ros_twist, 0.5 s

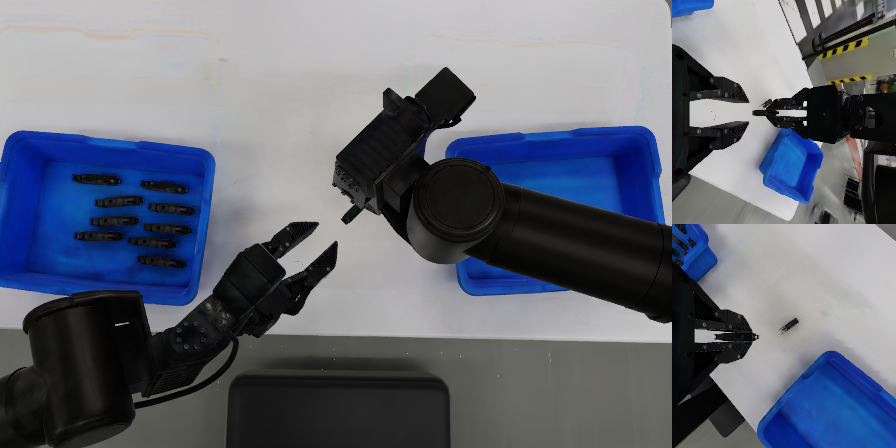R 445 -36 122, -1 -1 -100, -69 -72 1, 14. L 379 31 147, 56 -55 -61, -70 -72 0, 31. Camera 300 8 851, 14 0 -99, 2 -100 0

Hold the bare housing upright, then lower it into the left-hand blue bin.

right_twist: {linear: {x: 0.000, y: 0.000, z: 0.002}, angular: {x: 0.00, y: 0.00, z: 0.00}}
right_gripper: {position: 0.000}
left_twist: {linear: {x: 0.021, y: -0.020, z: -0.022}, angular: {x: 0.00, y: 0.00, z: 0.00}}
left_gripper: {position: 0.032}
